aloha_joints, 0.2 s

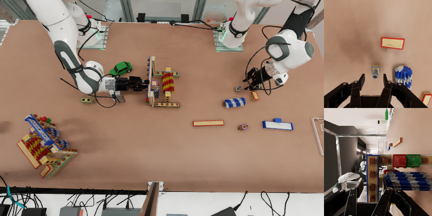R joints 20 34 5 -125 111 101 -71, 444 -56 175, -1 100 0, 0 0 -100, 53. L joints -6 3 15 -154 -32 148 -55, 386 547 75, -2 -25 -97, 100 0 -3, 53. Camera 839 24 935, -32 0 -95, -1 100 0
[-0.110, 0.049, 0.254, -2.687, -0.562, 2.591, -0.951, 0.61, 0.351, 0.585, 0.082, -2.176, 1.929, 1.755, -1.248, 0.61]

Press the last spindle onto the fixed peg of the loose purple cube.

[-0.112, 0.051, 0.245, -2.699, -0.615, 2.619, -0.908, 0.61, 0.351, 0.585, 0.082, -2.176, 1.929, 1.755, -1.248, 0.61]
